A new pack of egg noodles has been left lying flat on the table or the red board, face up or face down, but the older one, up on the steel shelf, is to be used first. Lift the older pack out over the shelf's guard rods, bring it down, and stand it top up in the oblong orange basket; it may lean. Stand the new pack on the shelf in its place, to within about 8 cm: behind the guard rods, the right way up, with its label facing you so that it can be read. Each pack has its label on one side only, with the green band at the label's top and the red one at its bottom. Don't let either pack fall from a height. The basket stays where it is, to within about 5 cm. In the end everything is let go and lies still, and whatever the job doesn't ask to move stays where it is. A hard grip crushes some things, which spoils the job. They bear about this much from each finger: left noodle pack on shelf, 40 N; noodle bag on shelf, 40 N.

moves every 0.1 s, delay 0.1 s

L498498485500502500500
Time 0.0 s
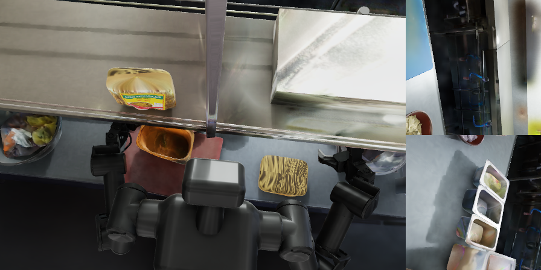C571 R622791338479560577596498528107e592780228 L433789385534525590593501464107e423786249

L495495471500504500500
L492496463499504501500e482483464
L494499474e480484473
L493500474498502502500
L494497468499504501500
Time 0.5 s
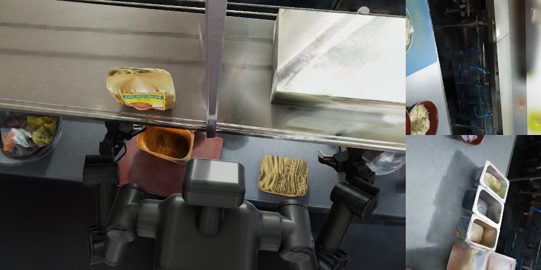C571 R622791338479560577596498528107e592780228 L431786371540526588591501459107e418781238

L493495462499504501500
L494499474e488481474
L494499474499503501500e486477474
L494498467499505502500
L493497462498504502500
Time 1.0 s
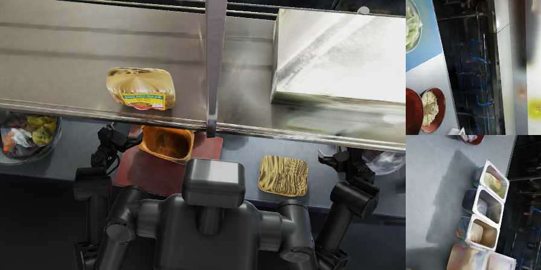C571 R622791338479560577596498528107e592780228 L429784356546527585588502452107e415772225

L495499474
L494497475499502501500e492475477
L494492469499504500500e491468473
L492494464498505502500
L493487462498506502500
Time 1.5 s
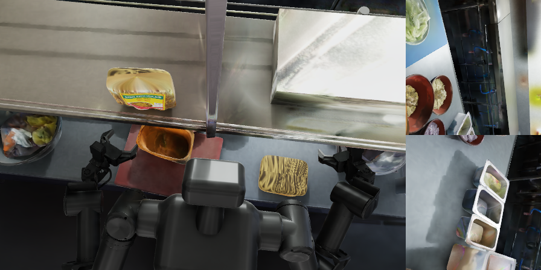C571 R622791338479560577596498528107e592780228 L426780342551528581584502446107e414759212

L492479461498506501500
L491469466499507502500e493456477
L491464471499507502500e488454481
L494459477497508503500
L495453483498508503500
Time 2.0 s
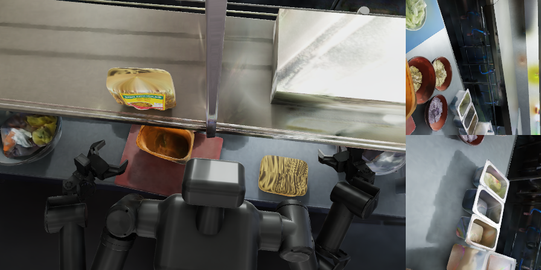C571 R622791338479560577596498528107e592780228 L423763326561529574577501436107e411743203

L496448488499508503500
L495445492499508503500
L495444493499509504500e477468506
L495444493499508504500e478468508
L495445493498508503500
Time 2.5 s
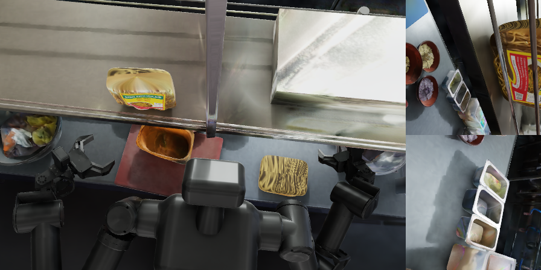C571 R622791338479560577596498528107e592780228 L422735321570532564567501425107e403729204

L495444493498508503500
L495445496499508503500
L496446498499508503500
L498450507499508503500
L499453514499508503500
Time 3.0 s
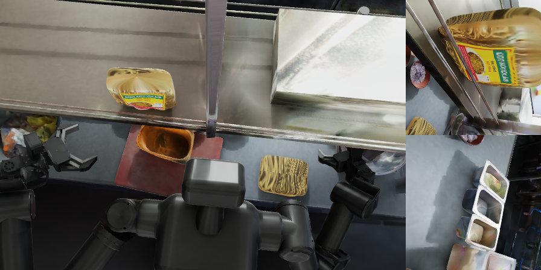C571 R622791338479560577596498528107e592780228 L420707319578535552555501417107e392714213

L502458525498508502500
L503461533498508501500e468474553
L506466542498509501500e468478564
L508468547499509501500
L508470549499509501500
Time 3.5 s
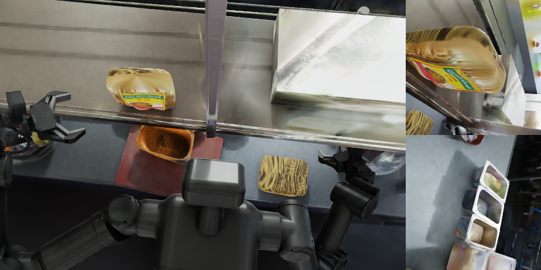C571 R622791338479560577596498528107e592780228 L421688336583538541544501410107e378701237

L508470549498509501500
L506483531498506500500
L505496512499503498500
L501501502
hold
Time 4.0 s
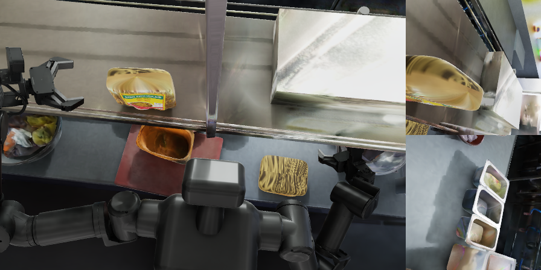C571 R622791338479560577596498528107e591780228 L423680348586539533536500407107e373698259

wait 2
R489509496499504500500 L509506504500506498495
R477517492498508500500 L519512507501511497495
R469521490498509501500 L523516509500513496495
R469521490498509501500 L525516506500513496492
R468522489498509502500 L528516506500514496493
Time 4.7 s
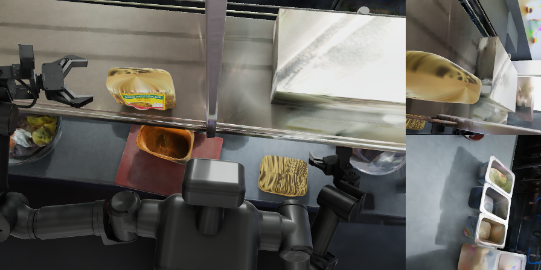C571 R615797335488561578599498516107e581782224 L429684351591535522523500403101e372702266

R468521490498509502500e470497479 L528516505499514497495
R469521490498509501500e473494477 L532514502499513497487
R469522488498509501500 L534511499500513496489
R470521489498508502500 L533510497500512496491
R480513493498505502500e488493486 L521508498500508498500
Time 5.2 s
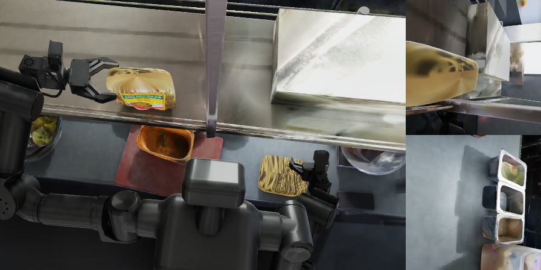C571 R601807330502563577600499499107e565781216 L444690352596529501501500400086e373709278

R484510495499504501500e498492486 L509504499500503500484
R487510494499504499500 L502501500500501500492
R484511494499503501500 L501501499500500500484
R487508495499503501500 L500500499500500500484
R490507496499503501500 L500501500500500500484
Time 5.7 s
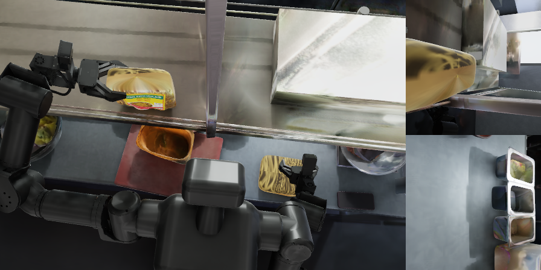C571 R594813328507565576600500491107e560778210 L448691352596527497497500400069e373712282

R492505498 L500502500500500500484
R493504498500501500500e508495493 L500502500500500500484
R494504498500502500500e510494492 L500502500499500501484
R496505497 L500501500499500501484
R496504498499501500500 L500501500500500500492
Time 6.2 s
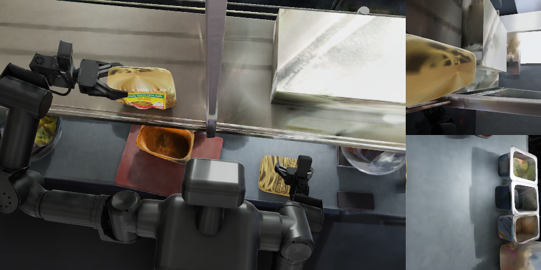C571 R590815327510565575599500487107e562776207 L448691352596527497497500400060e373711282

R495504498 L500501500500500500492
R496503498e513495494 L500501500500500500492
R498501499e514495495
R501501498
hold
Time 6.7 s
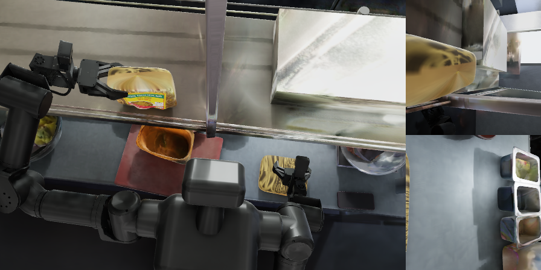C571 R589816326510565575599500486107e565776207 L448691352596527497497500400060e374712284

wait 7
R502509510496501501492 L500486500
R503517520493501501492 L500471500
R502517530494500501484e523523542 L501457499
R500510522496499501484e522513528 L502462496504502497490
R502512519496499501484 L502462495503502498490
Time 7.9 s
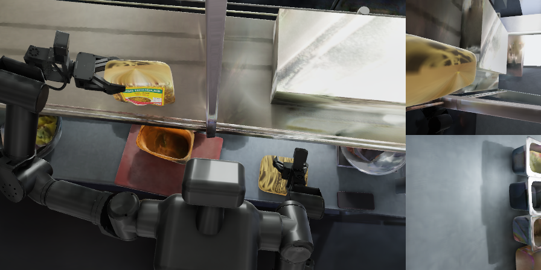C571 R590823333510573568599500485091e570782218 L448682353596528497497499400060e377713293

R502518520495500501484 L500461496
R502521524494500501484 L501453494503501498490e512480522
R501512517497500501485e515505521 L501467494504501498490e506485510
R501516512499500500490e515500509 L498474483503501499490
R502528508499499500495 L496476473
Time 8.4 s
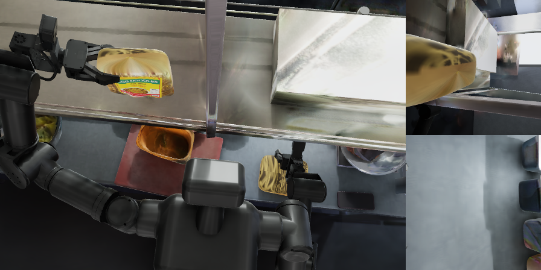C571 R591831341510577563599500485068e576785228 L448669351596528497497498400059e380709300

R499526506 L497478475
R495512497499496500500 L496487472
R491503490500494500500 L495494465
R489502485500492500500 L493496461e485499465
R492503488499495500500e516490487 L494497475e489498473
